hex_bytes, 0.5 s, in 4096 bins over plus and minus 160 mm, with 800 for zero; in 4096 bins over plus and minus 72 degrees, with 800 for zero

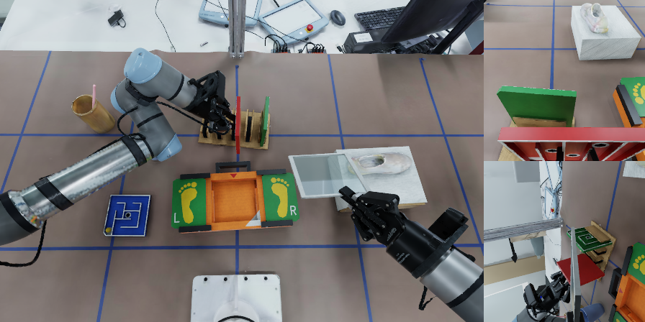R 224 484 110, -55 39 74, 2 89 -45, 6. L -13 656 371, 66 75 -3, -2 -2 -100, 29. Camera 820, 2 94 35, 100 -2 0

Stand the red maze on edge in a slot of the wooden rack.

800800800800800800FF87F86CA77B7E97F7824FFF
